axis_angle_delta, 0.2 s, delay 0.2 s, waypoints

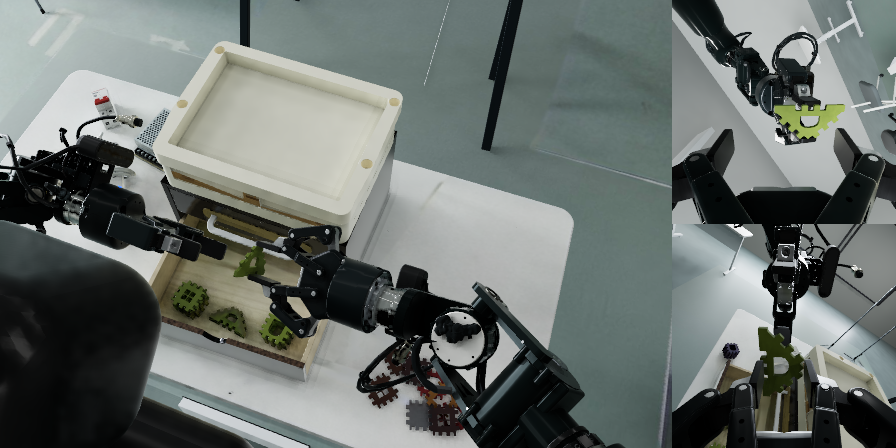R 304 -28 422, 12 95 -27, 85 4 53, 40. L 285 27 442, -2 -100 -2, 50 1 -87, 87. Camera 7 -235 1115, 47 17 -86, 35 -94 0

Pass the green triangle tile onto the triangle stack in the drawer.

right position: -0.6 1.8 3.0; rotation: 0.94 0.34 0.00 5.5; gripper: 2.8
left position: -0.2 -1.4 0.4; rotation: -0.95 0.10 -0.30 1.2; gripper: 8.8
